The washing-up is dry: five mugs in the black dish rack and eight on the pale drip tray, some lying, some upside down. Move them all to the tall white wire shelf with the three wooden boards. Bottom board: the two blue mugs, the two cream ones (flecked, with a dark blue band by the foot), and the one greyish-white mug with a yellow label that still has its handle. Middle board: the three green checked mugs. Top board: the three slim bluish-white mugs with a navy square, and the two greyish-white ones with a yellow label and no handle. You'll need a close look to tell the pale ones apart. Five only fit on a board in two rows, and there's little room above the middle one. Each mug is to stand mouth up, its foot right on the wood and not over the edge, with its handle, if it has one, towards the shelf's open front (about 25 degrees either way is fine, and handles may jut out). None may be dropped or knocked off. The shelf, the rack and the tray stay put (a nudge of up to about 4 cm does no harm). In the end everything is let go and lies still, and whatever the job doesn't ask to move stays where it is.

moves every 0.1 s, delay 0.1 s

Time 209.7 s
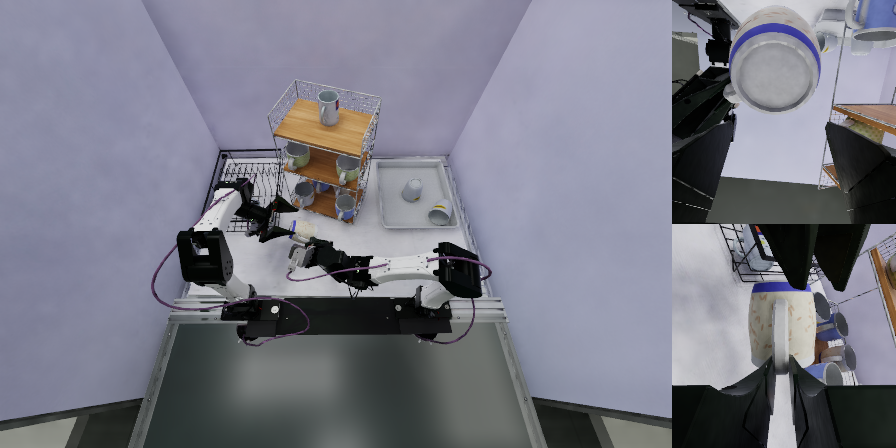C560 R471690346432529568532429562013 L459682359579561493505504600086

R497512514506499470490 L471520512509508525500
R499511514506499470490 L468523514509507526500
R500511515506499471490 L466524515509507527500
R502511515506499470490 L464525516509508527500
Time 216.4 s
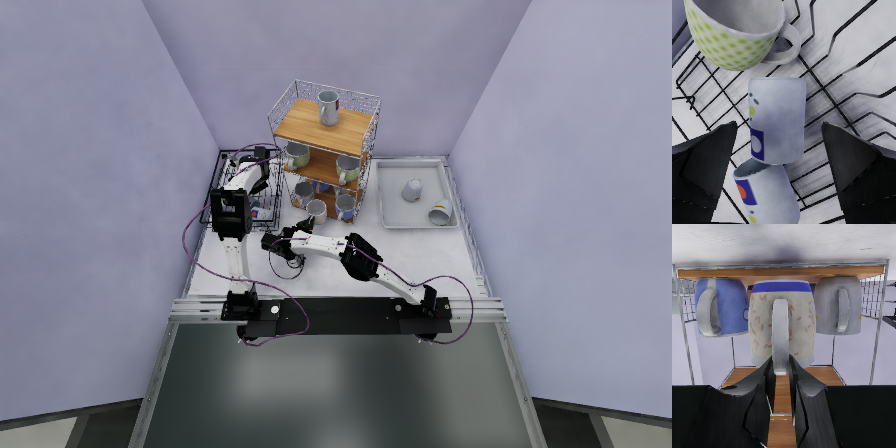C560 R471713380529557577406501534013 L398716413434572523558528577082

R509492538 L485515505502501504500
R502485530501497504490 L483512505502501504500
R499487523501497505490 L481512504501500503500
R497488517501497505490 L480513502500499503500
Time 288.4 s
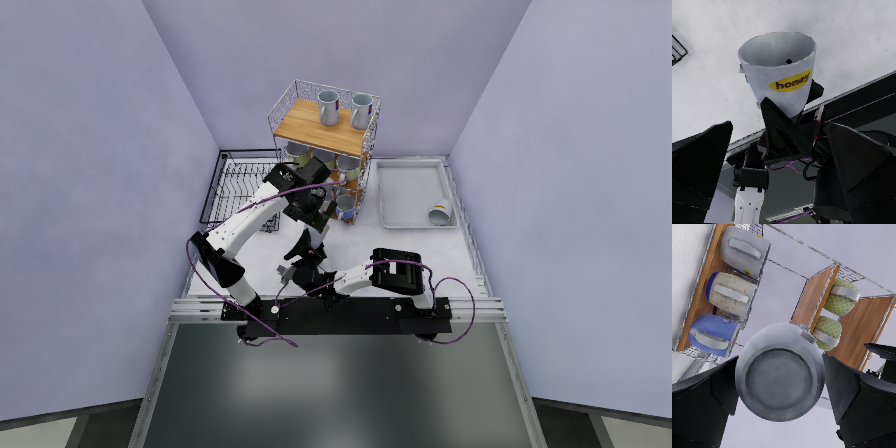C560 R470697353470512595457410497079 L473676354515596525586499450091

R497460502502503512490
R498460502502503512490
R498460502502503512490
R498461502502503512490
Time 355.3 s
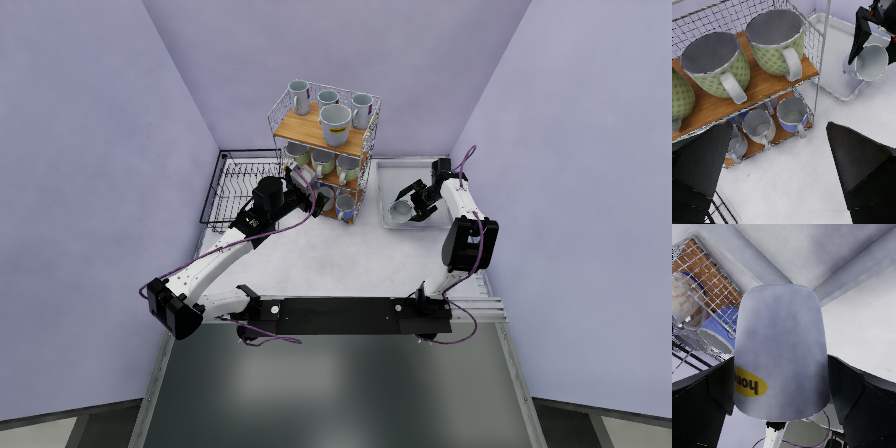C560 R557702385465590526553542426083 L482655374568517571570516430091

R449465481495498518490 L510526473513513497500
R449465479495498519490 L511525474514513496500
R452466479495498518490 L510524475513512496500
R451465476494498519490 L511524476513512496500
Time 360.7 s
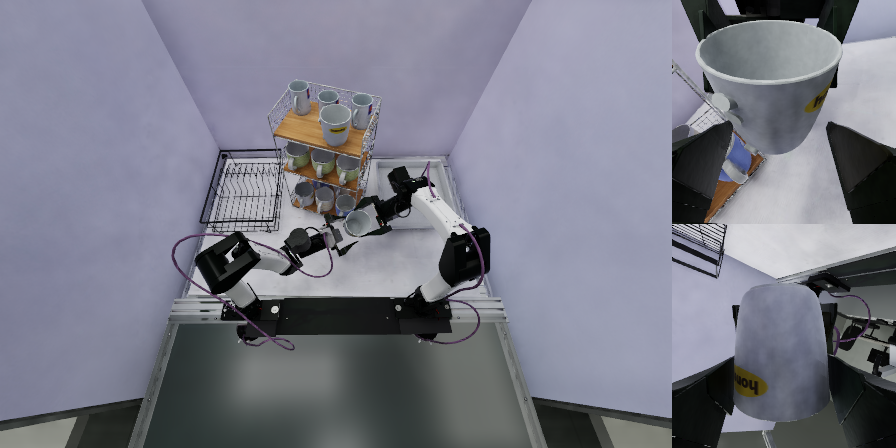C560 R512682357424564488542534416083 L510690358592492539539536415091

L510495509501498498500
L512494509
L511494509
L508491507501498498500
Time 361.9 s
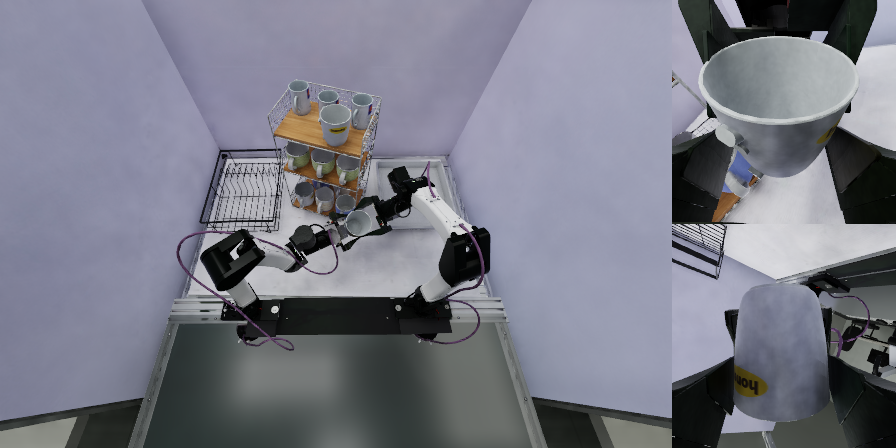C560 R512682357424564488542534416083 L514688360591490540540536416079

L500501501500500500460
L500501501500500500460
L500501501500500500460
hold
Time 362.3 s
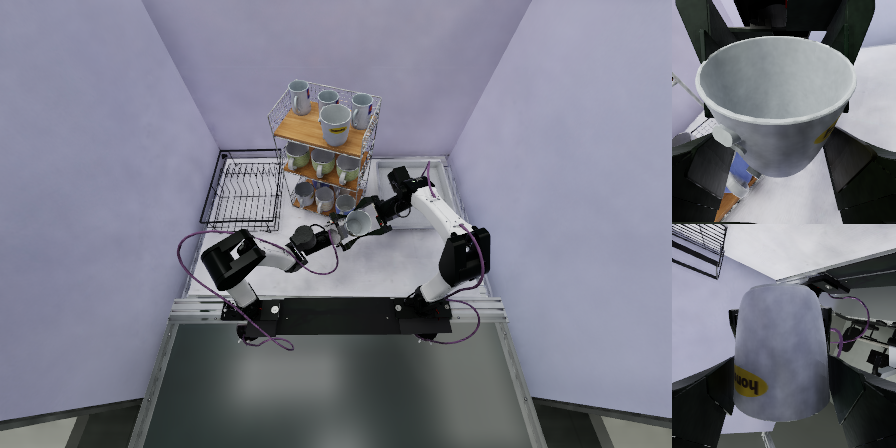C560 R512682357425565489542534416083 L514688360591490540540536416077

hold
hold
hold
R500499499500500500514
R500499499500500500509
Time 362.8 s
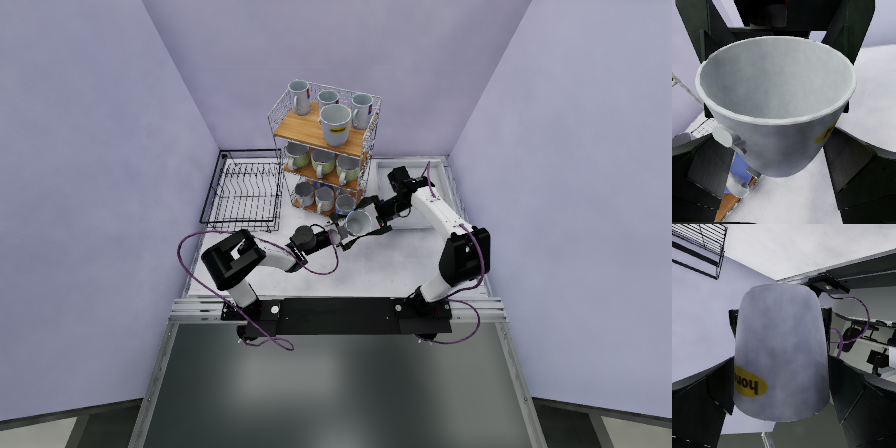C560 R512682357425565489542534416083 L514688360591490540540536416077

R500500499500500500509
L500495499
L500488498503501497490
L500486498503501496490
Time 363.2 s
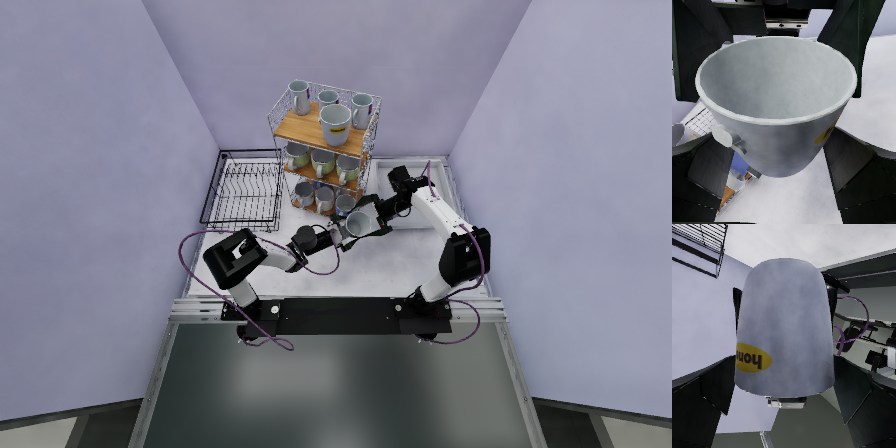C560 R512682357424565489543535417091 L514692361591495541540535415077

L500487498503501496490
R506499498498500500500 L492485494503501497490
R512497496 L484483490502501497490
R519491497 L470480488501499496490
R523486500 L458482487500498496490
R520485501 L463489493499497498490
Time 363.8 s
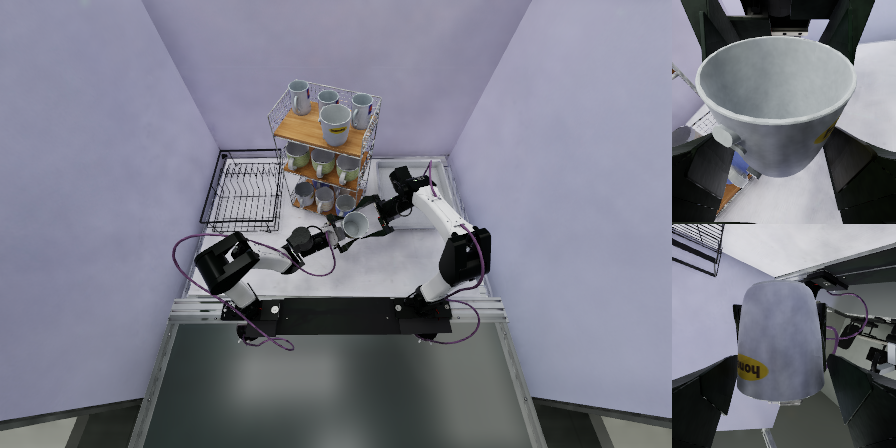C560 R515680357424564488542534416091 L508686357591490541541536416077

R515488501 L464490501497495498490
R512494500 L466489507495494498490
R511496501499499499500 L462489509493493498490
R509499502 L464483513493491497490
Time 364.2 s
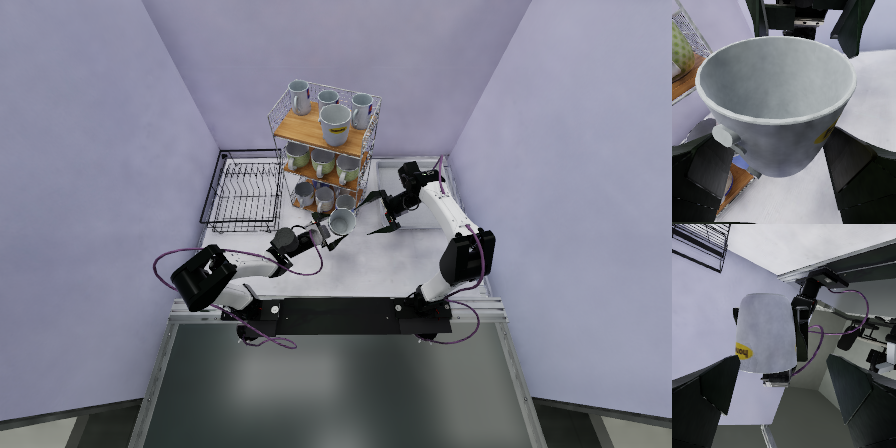C560 R518675357424564489542536417091 L499681359588487545546534418077

R507503503 L469480515492491497490
R505504502 L474481518491490498490
R504505502 L478476521490489498490
R504504503 L481466522491489497490
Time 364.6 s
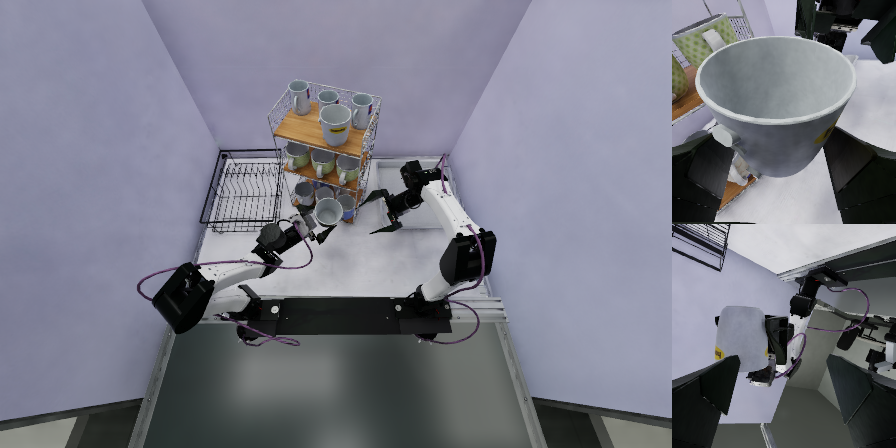C560 R519674357424564489542536417091 L489672364583486555556529422077

R504505504 L483463521492488497490
R503504503 L482462521492487497490
R502503502 L481465521491486498490
L481470520491487498490
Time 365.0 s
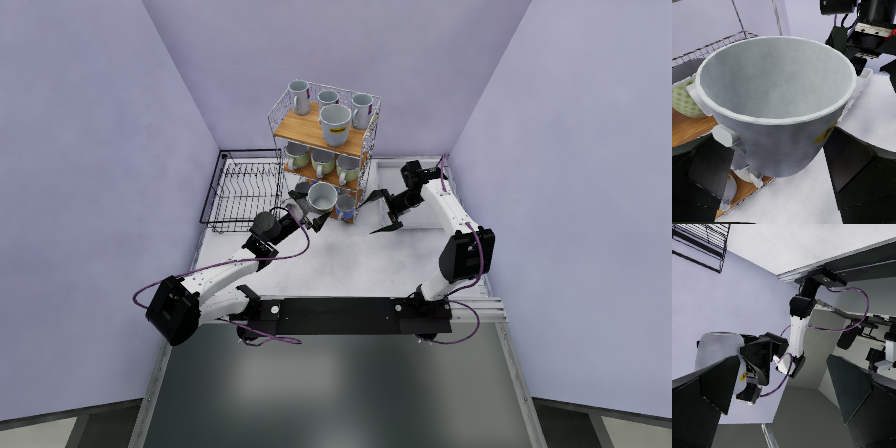C560 R520675358424564489542535416091 L486660368578485561563525426077

L479468519490486498490
L478466517490486498490
L479466515491486498490
L477462513492486497490
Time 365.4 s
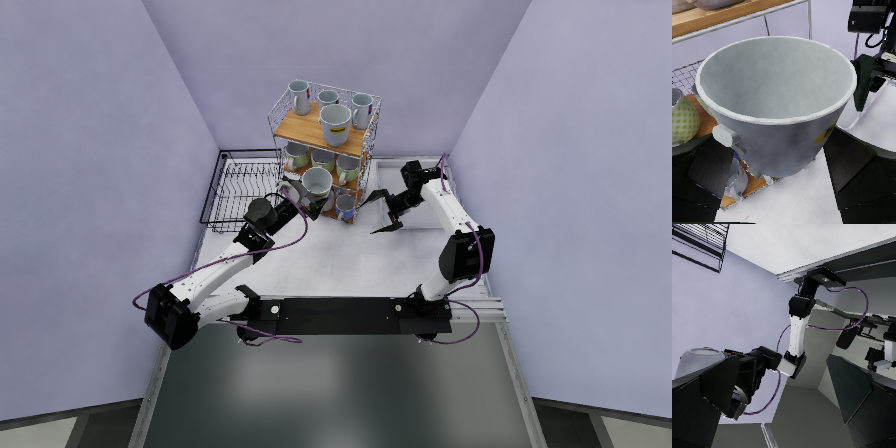C560 R520675358424564488542535416091 L481648373570489571571519432077

L476462512493486497490
L475462512492485497490
L474459513493485496490
L475460514494485495490
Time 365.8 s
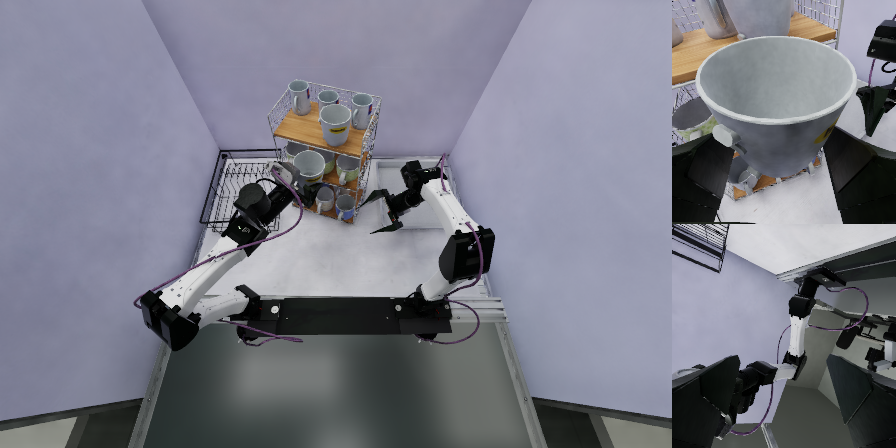C560 R520675358424564488542535416091 L477636375563489577578515439077

L475464516493485495490
L481479515493488497490
L483482521493489497490
L484482527494489497490
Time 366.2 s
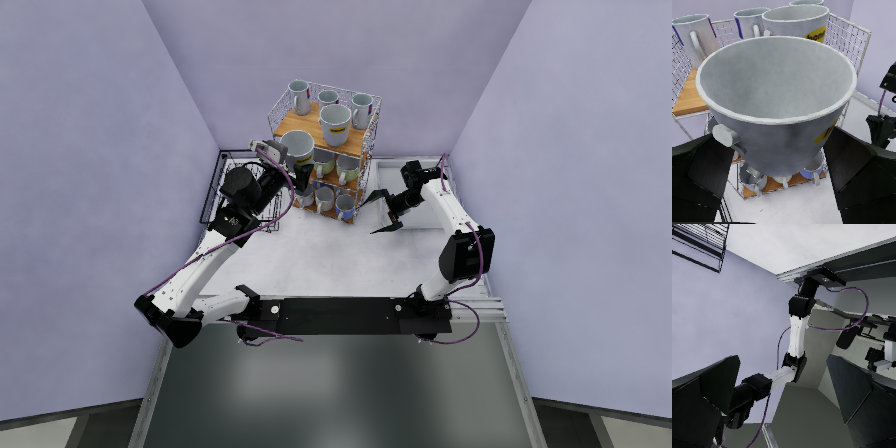C560 R520675358424564488542535416091 L471622378554488583584510447077

L484475534495487496490
L487479527497489496490
L489484530498491495490
L491490534498492496490
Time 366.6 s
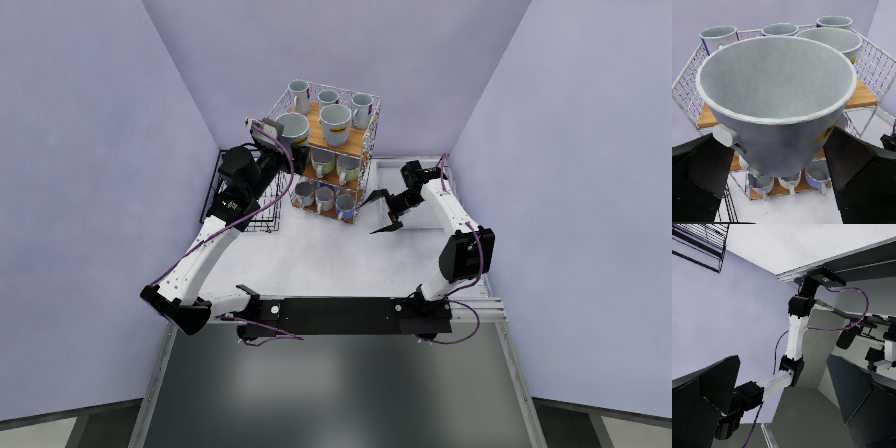C560 R520675358424564488542535416091 L468615386546489588589507455077

L492491541498491496490
L495494532498493497490
L496498526498495497490
L495496521499495497490
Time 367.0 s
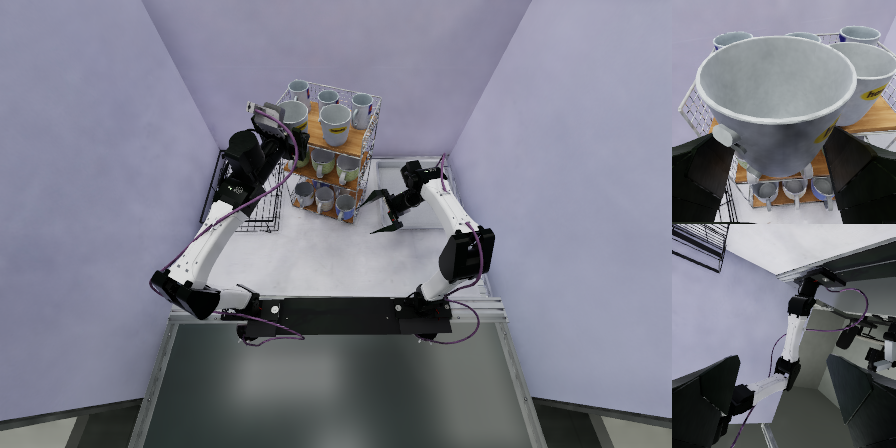C560 R520676358424564488542535416091 L468615397541492591591505460077

L494493521500495496490
L495494521500495497490
L496496517500496497490
L496496515500496497490
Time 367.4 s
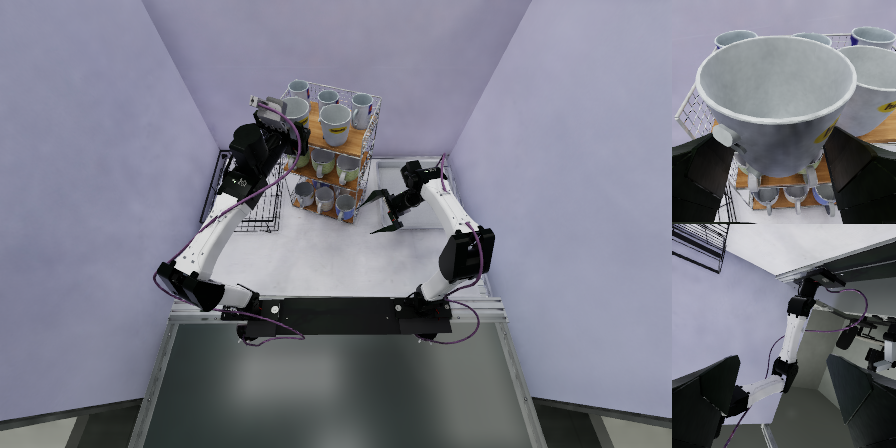C560 R520676358424564488542535416091 L468615401539492592592503462077

L495495513501496497490
L495494513501496497490
L495494513501496497490
L495493514501496497490
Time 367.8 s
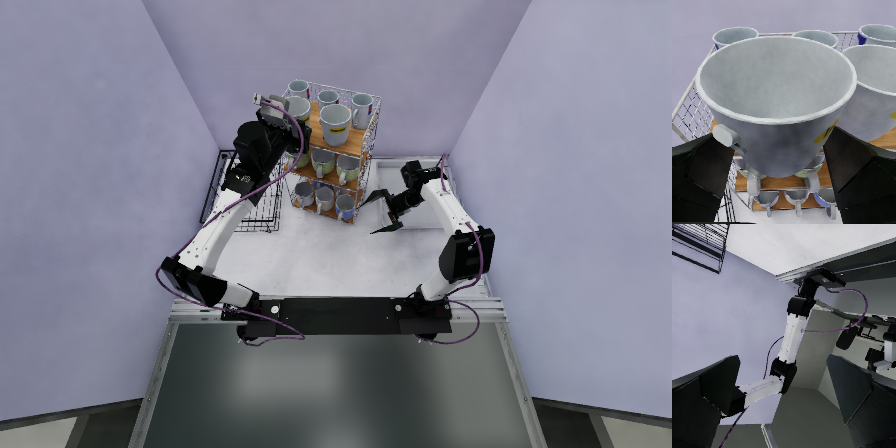C560 R520676358424564488542535416091 L468617404538494592593503462077

L495493510501496497490
L494492508502496497490
L493492505502497497490
L494492504502497498490
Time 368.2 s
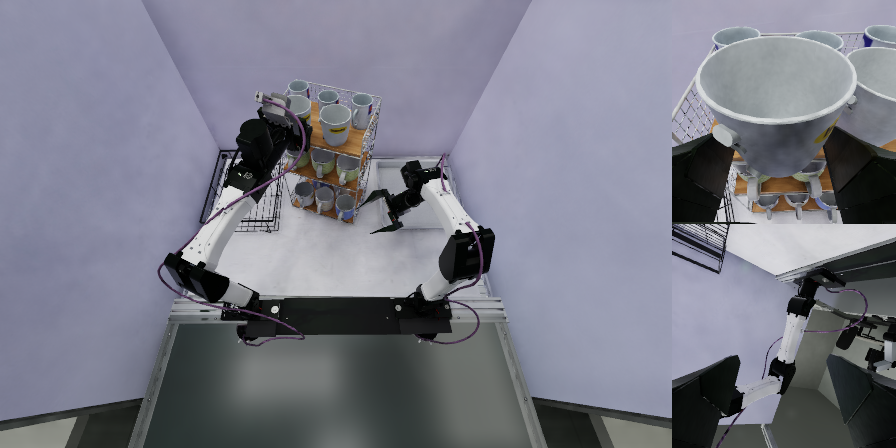C560 R520676358424564488542535416091 L469617406537494593593503463077

L494492504502497498490
L494492504502497498490
L495492504502498498490
L496494503501498498490
L498496502
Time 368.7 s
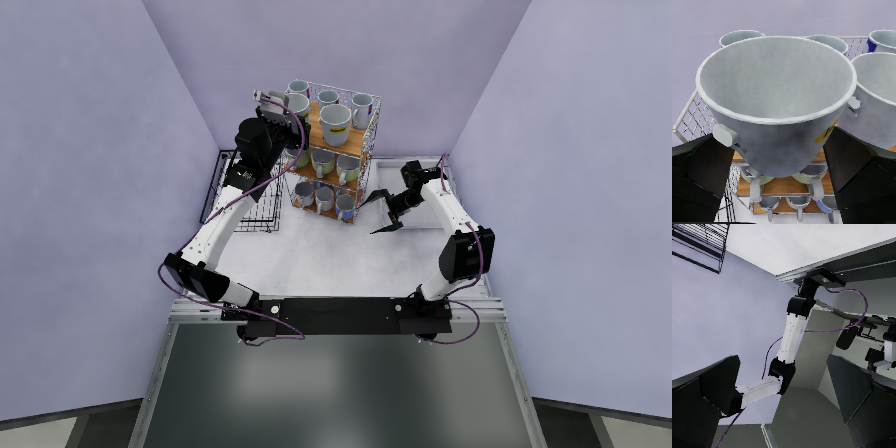C560 R520676358424564488542535416091 L467616407535493593594502465077

L500497501
hold
hold
hold
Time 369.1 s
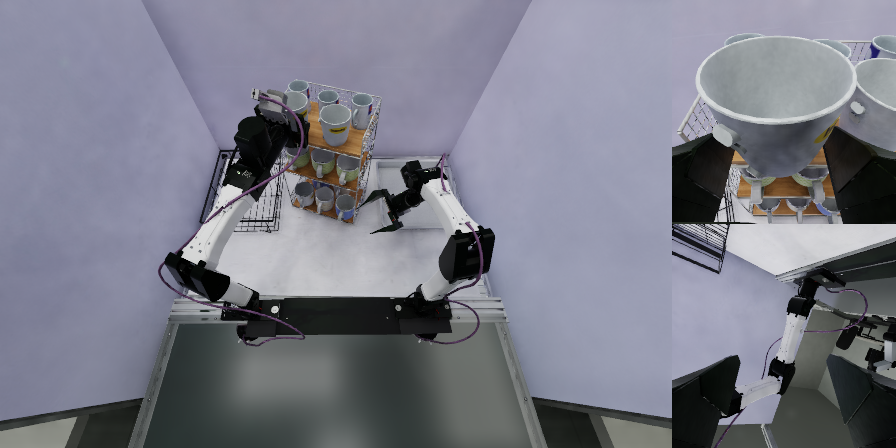C560 R520676358424564488542535416091 L467615407534493594594501466077

hold
L503497508503500500490
L506494517504499499490
L508502522504499499490
L507510522
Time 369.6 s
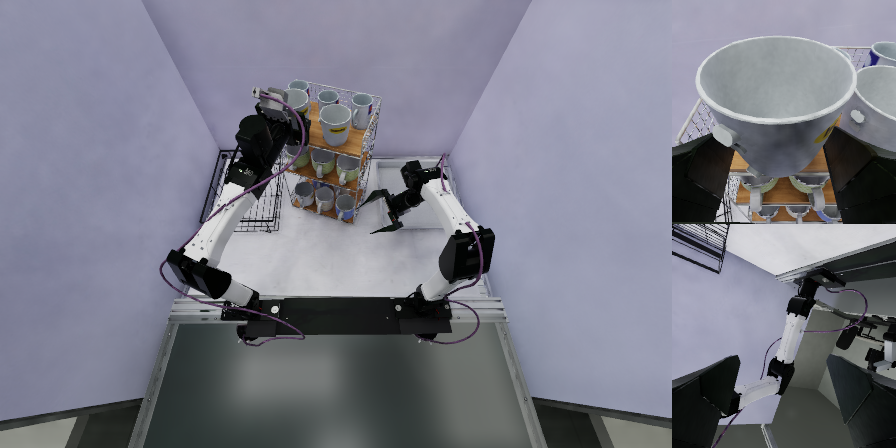C560 R520676358424564488542535416091 L468614410534490594594501466077

L505517516
L503514509
L501517505
L500521504
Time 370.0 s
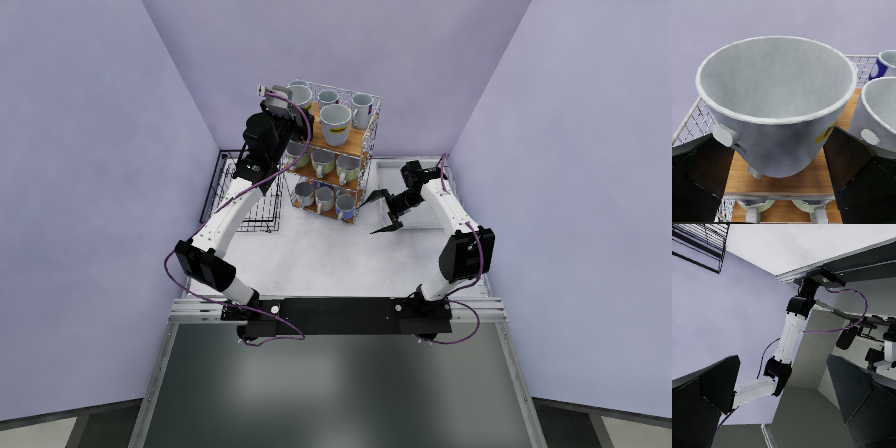C560 R520676358424564488542535416091 L470615414533487593594500466077

L500526503497499502490
L500526502497499502490
L499521500497500502490
L500519499498500502490
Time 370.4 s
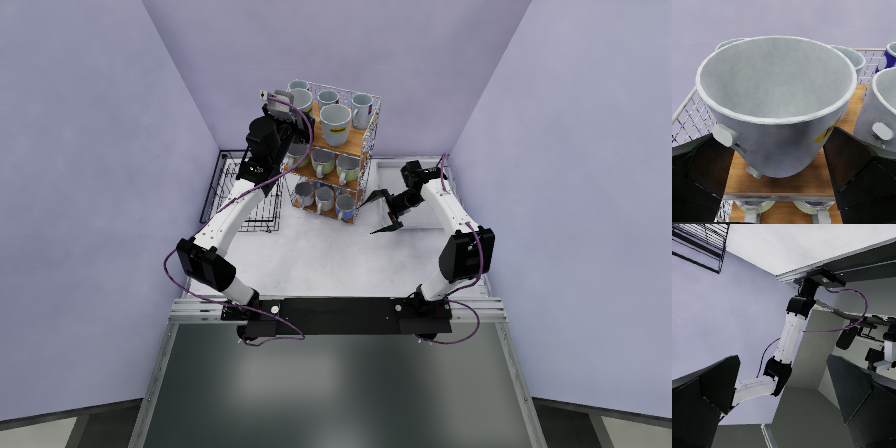C560 R520676358424564488542535416091 L470619416533488594594500467077

L500517497
L499517497
L499515496498500502490
L499510495
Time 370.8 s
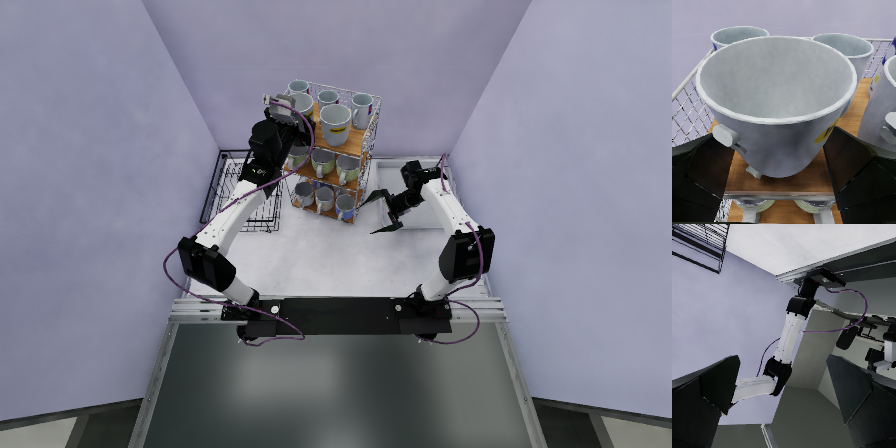C560 R520676358424564488542535416091 L470622416533488594594500467077

L499505494
L499505494
L499505494
L499505494
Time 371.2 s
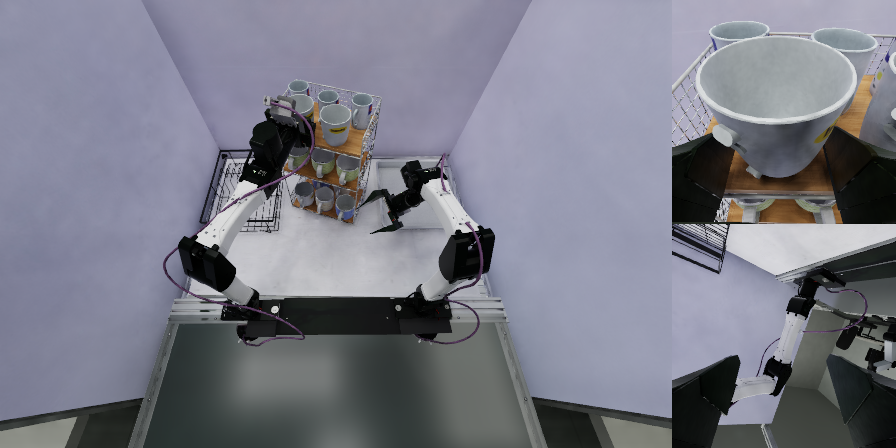C560 R520676358424564488542535416091 L470624417532489594595501467077

L499501494
L500501496
L500501498
L500503499
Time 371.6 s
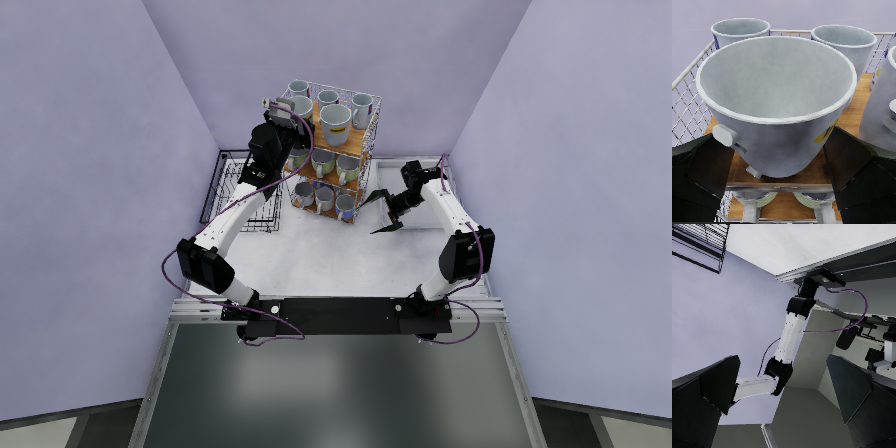C560 R520676358424564488542535416091 L469623415532489594595500467077

L500503500
L500502500
hold
hold
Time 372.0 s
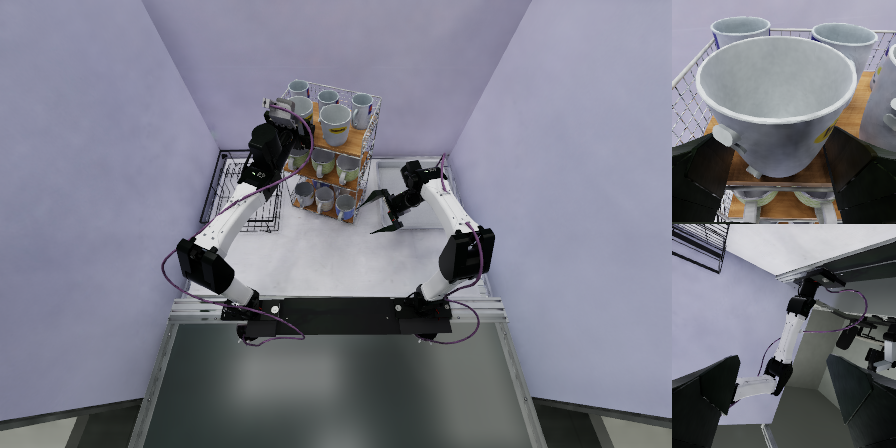C560 R520676358424564488542535416091 L469624415532489594595501468077

hold
L500501500499500500514
L500501500499500500514
L500501500499500500513
L501503501
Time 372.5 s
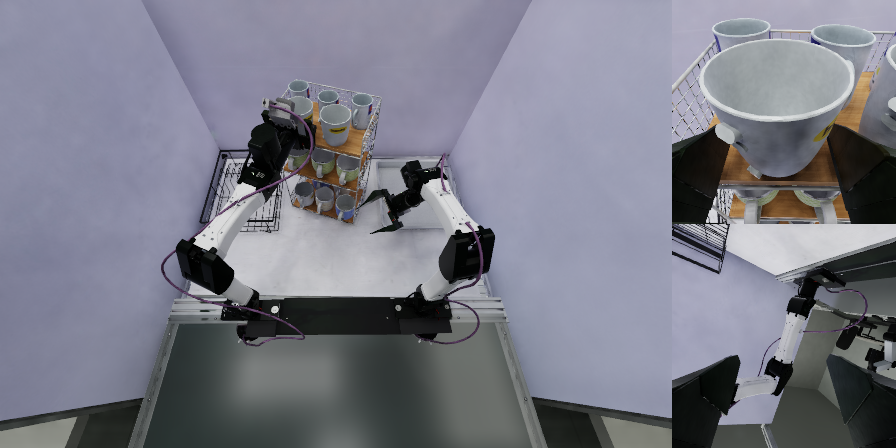C560 R520676358424564488542535416091 L469623415532488594595501468089

L502506503
L502508504
L501507504
L498510496
L495511487
L491514473497500501500
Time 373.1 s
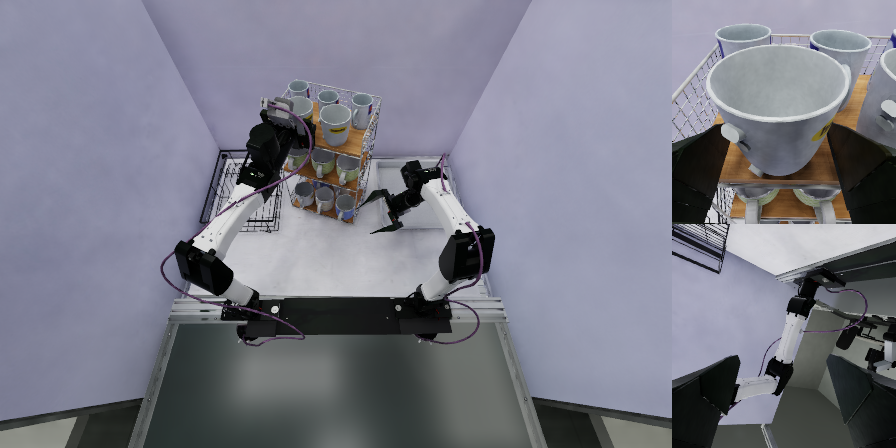C560 R520676358424564488542535416091 L469622414532488594595501468090

L486514463497500501500
L486509464
L489508468
L492514476497500501500
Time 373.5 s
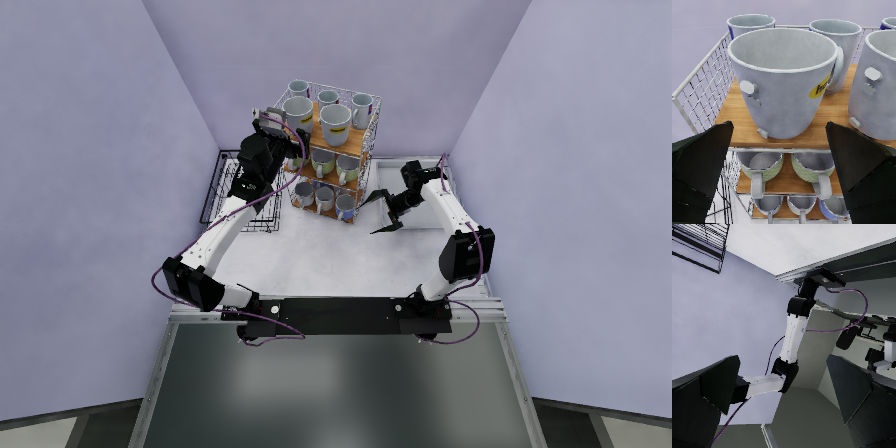C560 R520676358424564488542535416091 L464621404532487594595501468090

L495523482495500502500
L496524487494500503500
L497522490495500503500
L497519491496500502500
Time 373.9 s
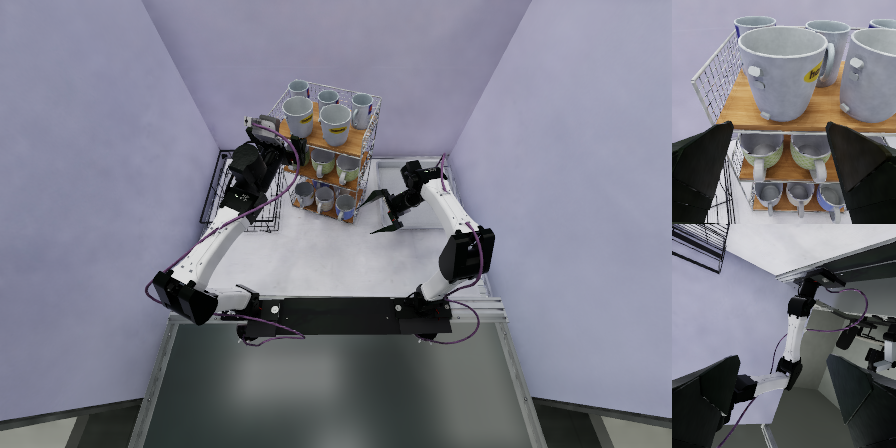C560 R520676358424564488542535416091 L462621398532486594595501468090

L498519491496500502500
L498518491496500502500
L498517491496500502500
L498517492496500502500
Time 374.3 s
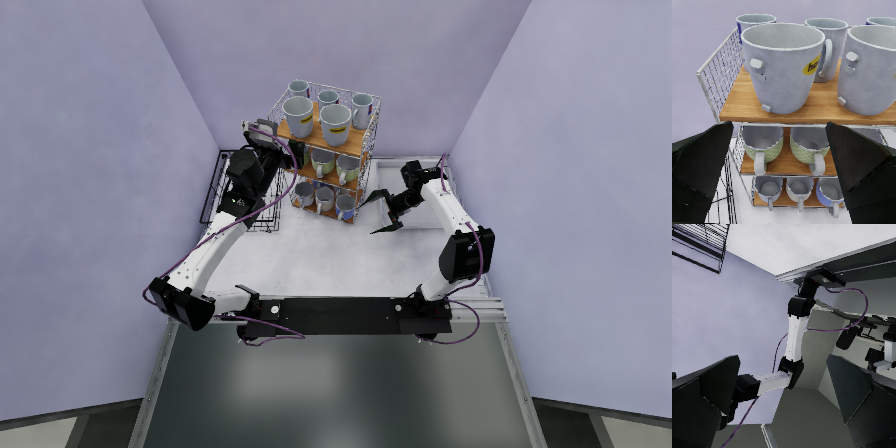C560 R520676358424564488542535416091 L461621395532486594595500468090

L499518495496500503500
L500519498496500503500
L501520500495500503500
L501521501495500503500
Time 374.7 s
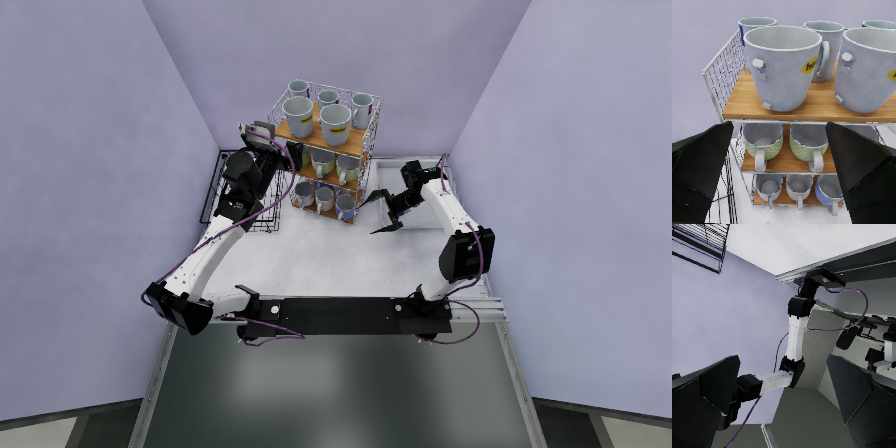C560 R520676358424564488542535416091 L461621393532485594595500468090

L501520501495500503500
L501519501496500503500
L501517501496500502500
L501511501497500501500
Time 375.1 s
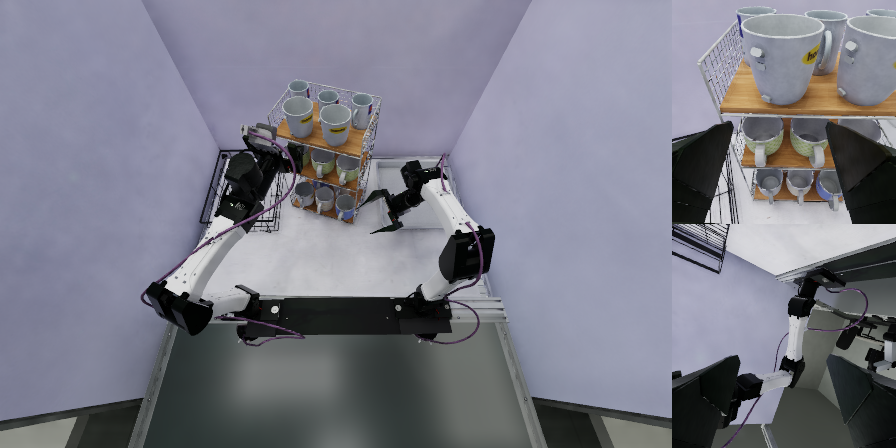C560 R520676358424564488542535416091 L461624393532488594595501468090

L500503500
hold
L500498500
L500498500
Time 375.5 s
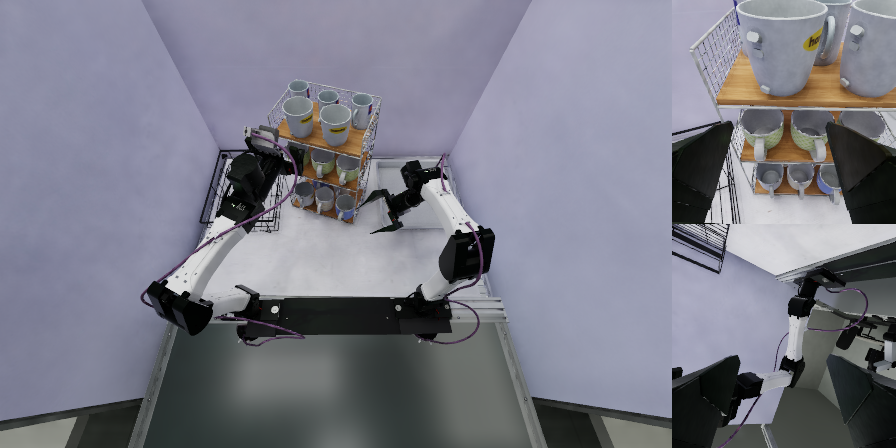C560 R520676358424564488542535416091 L461626393532490594595501468090

L500497500
L500497500
L500497500
L500498500
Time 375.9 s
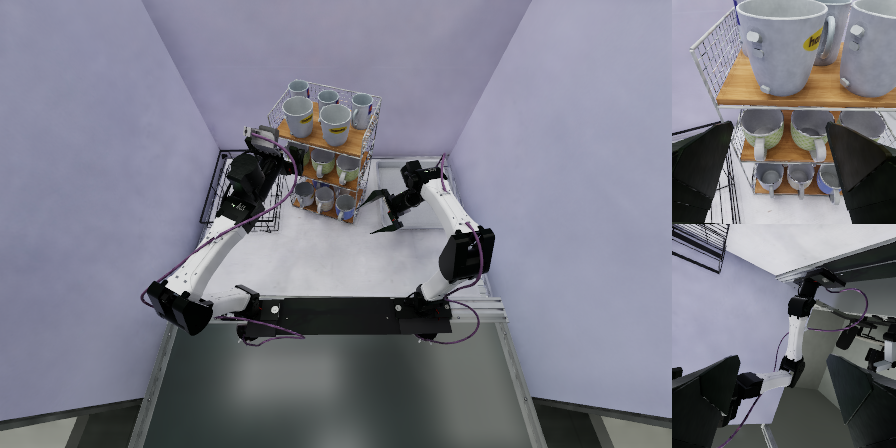C560 R520676358424564488542535416091 L461626393532490594595501468090

L500497500
L500498500
L500498500
L500498500
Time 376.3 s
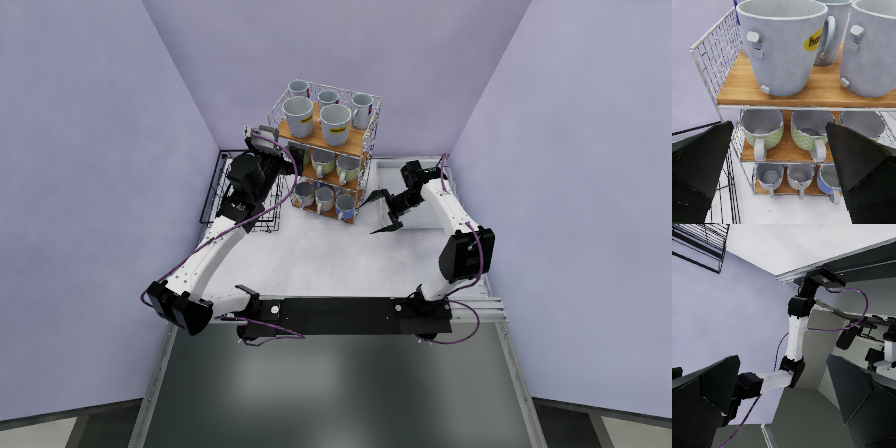C560 R520676358424564488542535416091 L461626393532490594595501468090

L500498500
L500498500
L500498500
L500498500
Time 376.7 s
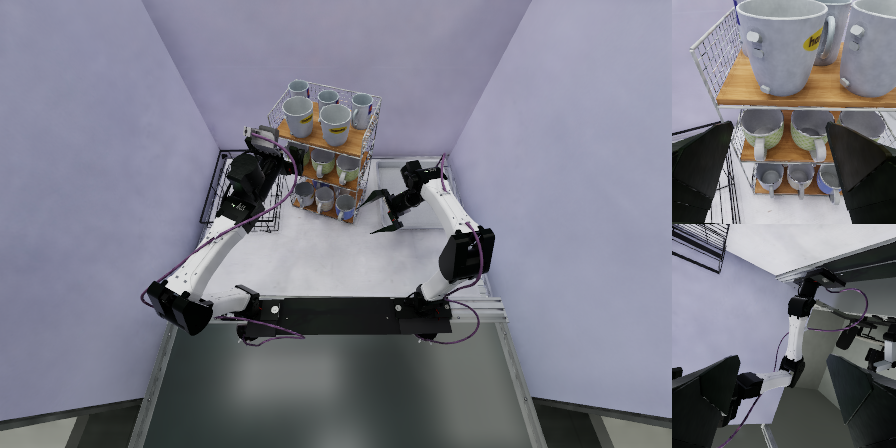C560 R520676358424564488542535416091 L461626393532490594595501468090

L500498500
L500498500
L500498500
L500498500
L500498500
L500498500
L500498500
L500498500
L500498500
hold
L500498500
done
